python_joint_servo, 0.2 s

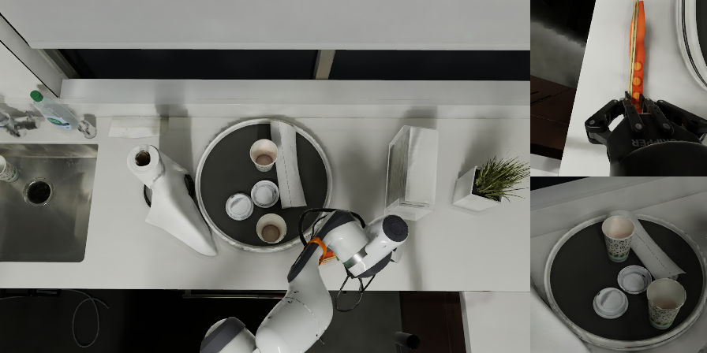R joints -44 54 2 -65 1 114 21, 554 -492 25, -4 10 -99, 90 43 0, 24. Camera 359 -236 1389, 28 4 -96, 12 -99 0
arm.servo_j([-0.764, 0.936, 0.036, -1.139, 0.018, 1.993, 0.369])
arm.gripper.move(0.024)

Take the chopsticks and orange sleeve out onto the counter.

arm.servo_j([-0.761, 0.979, 0.027, -1.085, 0.014, 2.006, 0.384])
arm.gripper.move(0.057)
